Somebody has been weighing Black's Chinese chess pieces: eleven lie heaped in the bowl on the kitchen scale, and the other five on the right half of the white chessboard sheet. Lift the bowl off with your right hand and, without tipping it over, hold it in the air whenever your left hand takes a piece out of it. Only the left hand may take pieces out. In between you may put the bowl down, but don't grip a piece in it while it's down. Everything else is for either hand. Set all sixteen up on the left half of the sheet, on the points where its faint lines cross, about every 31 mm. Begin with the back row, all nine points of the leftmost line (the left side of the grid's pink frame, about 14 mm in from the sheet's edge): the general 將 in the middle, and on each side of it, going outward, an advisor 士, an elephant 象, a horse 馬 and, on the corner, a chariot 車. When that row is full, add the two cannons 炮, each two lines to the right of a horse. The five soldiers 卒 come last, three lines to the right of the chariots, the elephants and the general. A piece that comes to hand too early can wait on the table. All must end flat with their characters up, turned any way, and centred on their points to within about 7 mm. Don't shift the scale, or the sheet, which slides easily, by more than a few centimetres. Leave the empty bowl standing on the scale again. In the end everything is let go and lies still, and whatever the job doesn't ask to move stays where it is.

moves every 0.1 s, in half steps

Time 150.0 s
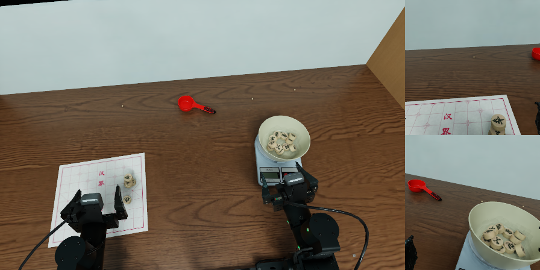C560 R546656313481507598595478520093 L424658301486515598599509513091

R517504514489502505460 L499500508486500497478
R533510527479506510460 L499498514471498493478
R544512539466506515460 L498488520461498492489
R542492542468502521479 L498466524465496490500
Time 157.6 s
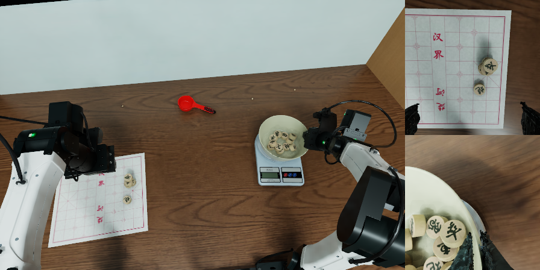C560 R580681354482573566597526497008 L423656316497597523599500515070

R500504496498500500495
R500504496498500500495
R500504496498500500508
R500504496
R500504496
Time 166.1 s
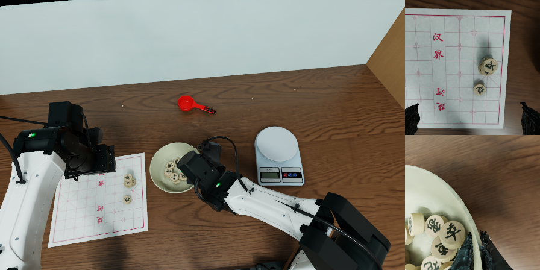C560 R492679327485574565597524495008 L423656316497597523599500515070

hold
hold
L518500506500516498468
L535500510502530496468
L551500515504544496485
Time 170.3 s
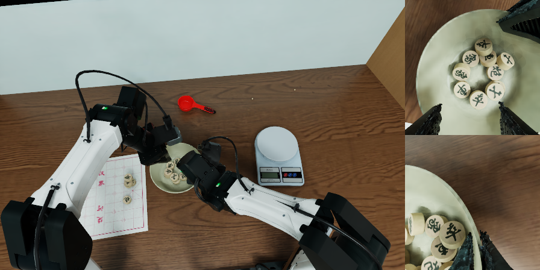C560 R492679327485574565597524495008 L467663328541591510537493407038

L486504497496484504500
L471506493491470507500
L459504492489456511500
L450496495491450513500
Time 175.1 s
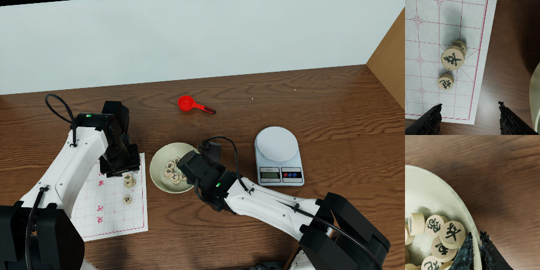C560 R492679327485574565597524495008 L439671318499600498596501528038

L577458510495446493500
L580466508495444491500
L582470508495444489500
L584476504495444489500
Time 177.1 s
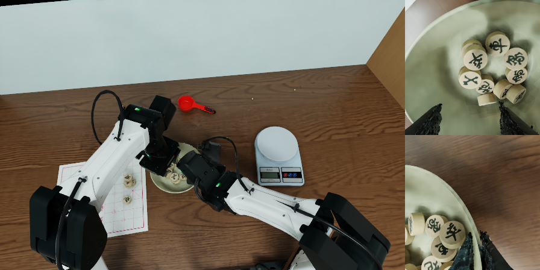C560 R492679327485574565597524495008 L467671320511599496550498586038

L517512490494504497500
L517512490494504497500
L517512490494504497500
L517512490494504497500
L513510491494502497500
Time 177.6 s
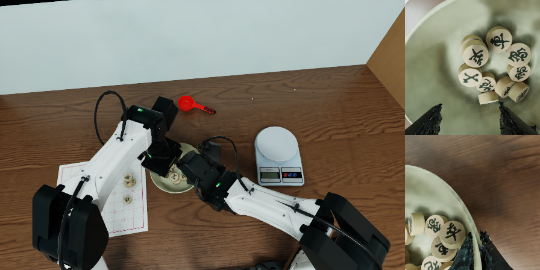C560 R492679327485574565597524495008 L469672319512599494551499586038

L507506495
L504502496
hold
hold
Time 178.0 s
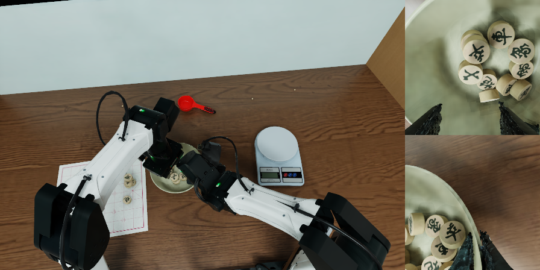C560 R492679327485574565597524495008 L470673319512599493552500586038

hold
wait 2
L500522500
L500540500498500502500
L500538498
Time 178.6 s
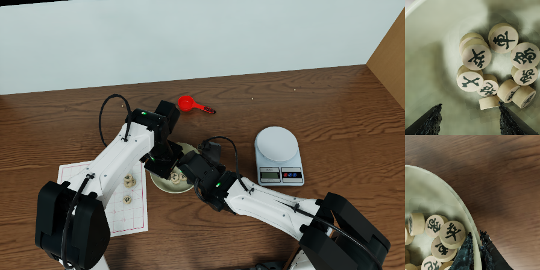C560 R492679327485574565597524495008 L470677319512599492551500586038

L500534498
L500528500
L500526500
L498518500
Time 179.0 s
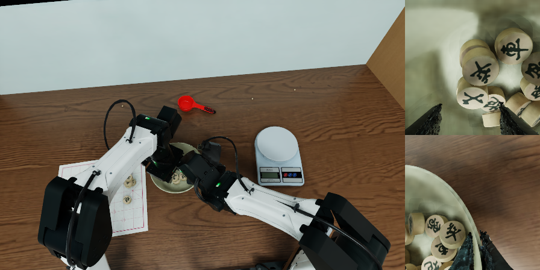C560 R492679327485574565597524495008 L470681318512599492551501586038

L500514502
L500514504
L500516502
L498516502
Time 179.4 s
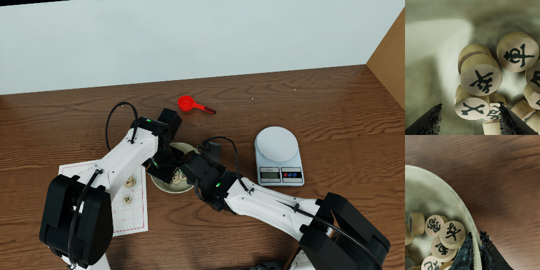C560 R492679327485574565597524495008 L470684318512599492551501586038

L500514502
L500514504
L500510504
L500506502
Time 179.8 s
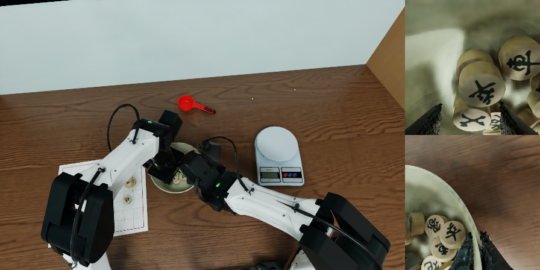C560 R492679327485574565597524495008 L470686318512599491551501586038

hold
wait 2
L500500502500500502495
L500500502500500502495
L500500504500500502495
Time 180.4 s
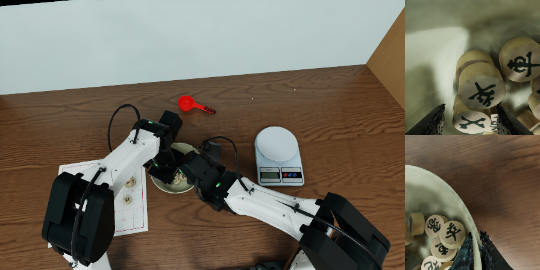C560 R493679327485574565597523495008 L470687318512599491551502586033

L500498504502500502495
L500496504502500500495
L500496504502500500495
L500496504502500500495
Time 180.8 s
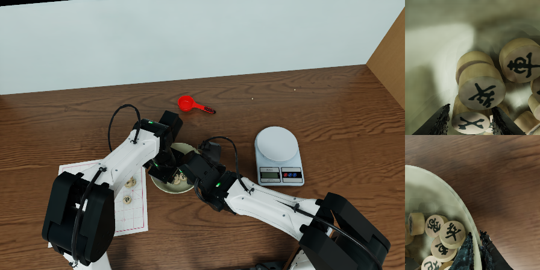C560 R493679327485574565597523495008 L470687318512599491551502586026

L502496504502500500495
L502496504502500500495
L500496504502500500495
L502496504502500500495
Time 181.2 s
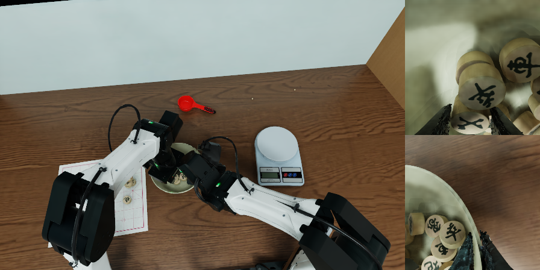C560 R493679327485574565597523495008 L470687318512599491551502586024

L502488504504500498508
L501480506506500497500
L501472506508500497500
L501464506511500495500
L503446508513500495500
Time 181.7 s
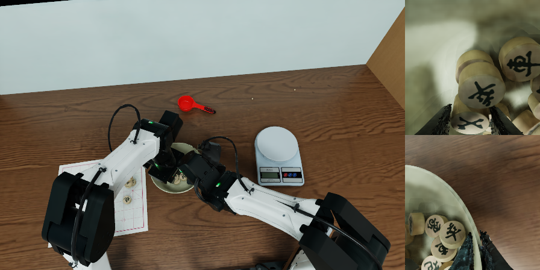C560 R493679327485574565597523495008 L470686318512599492551501586024

L503430508513500495500
L501404506511500495500
L497386506511500495500
L468384499511506495500
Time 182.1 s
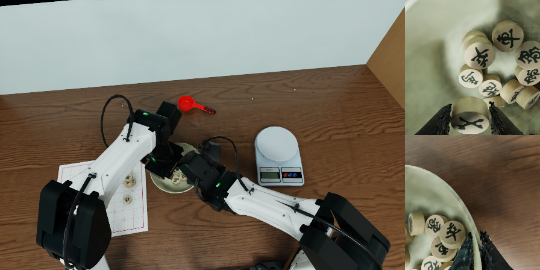C560 R492679327485574565597524495008 L470674318512599492552501586024

L436392494511512495500
L413426487509516495500
L404456490509518495500
L407476483506522497500
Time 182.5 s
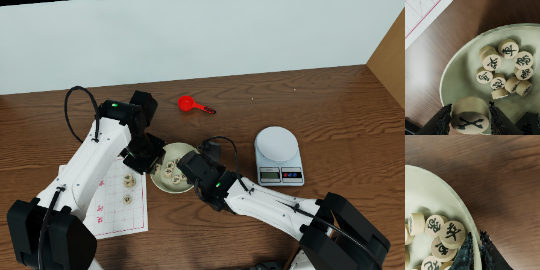C560 R492679327485574565597524495008 L458664317513599495555497584024

L436490477502520498500
L437498472500522498500
L429500469500522500500
L409502465500522500500
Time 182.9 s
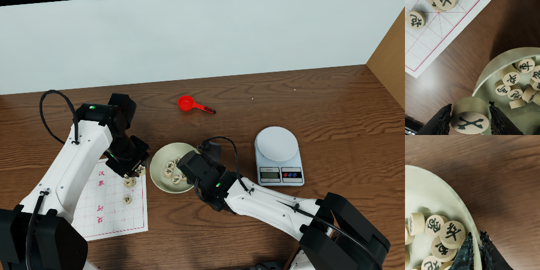C560 R492679327485574565597524495008 L447664315513599494561497579024

L435498471500518500500
L435500469500520500500
L429506467500520500500
L409510463500520500500
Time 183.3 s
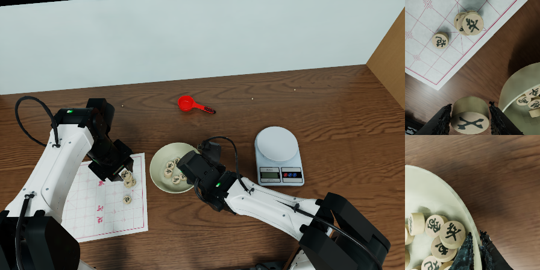C560 R492679327485574565597524495008 L436666313513599492565498576024

L435504469502518500500
L437506472502520502500
L431510471502522502500
L413516467502522502500
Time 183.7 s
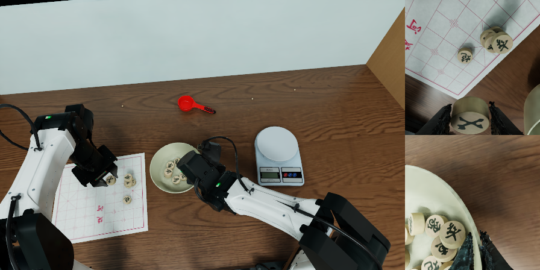C560 R492679327485574565597524495008 L425668310512599490570498572024

L436510473502518502500
L438512474502520502500
L432516473502520500500
L415522467500520502500
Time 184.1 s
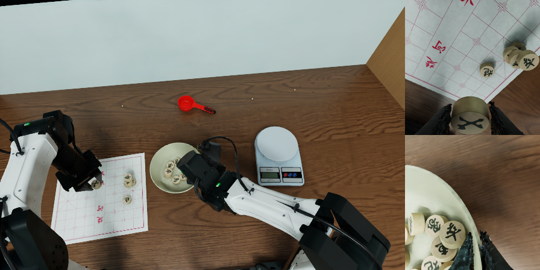C560 R492679327485574565597524495008 L414669307511599491574497567024

L439518472498518502500
L441522472496520500500
L433530471496522500500
L415534467496522500500
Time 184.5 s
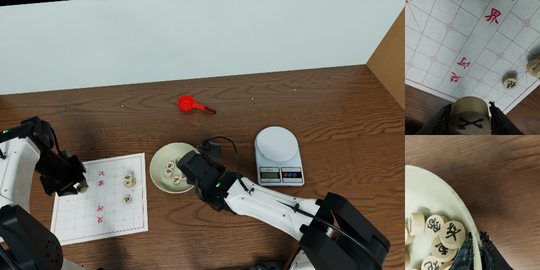C560 R492679327485574565597524495008 L405671306510599492578498563024

L441526470494518499500
L443526470494520499500
L434526473496520500500
L416528471498520500500
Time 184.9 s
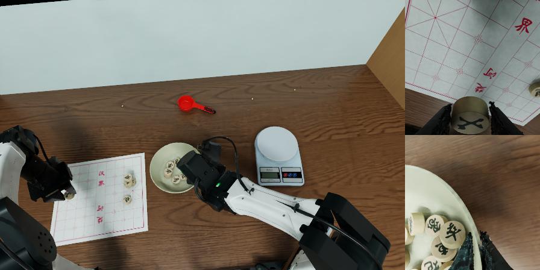C560 R492679327485574565597524495008 L394676301510599488582499557024

L438518478498518500500
L435516483500520502500
L427518487502520502500
L415524481502518502500
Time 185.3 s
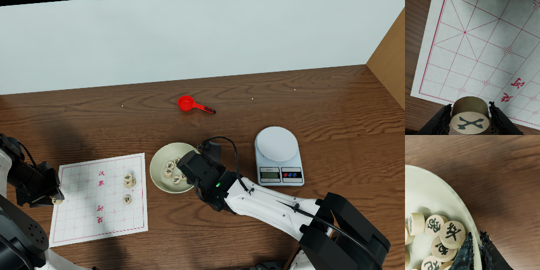C560 R492679327485574565597524495008 L383680299509599487586499551024

L430536481500516502500
L449538487502516502500
L465538488502514500500
L475532485500510498500
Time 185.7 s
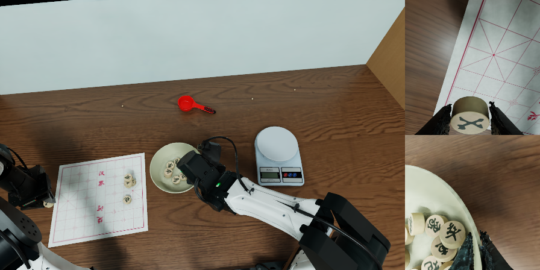C560 R492679327485574565597524495008 L376685299506599489588500547024

L488534481496506498500
L496534479496504496500
L500532480494502495500
L502532478494502495500
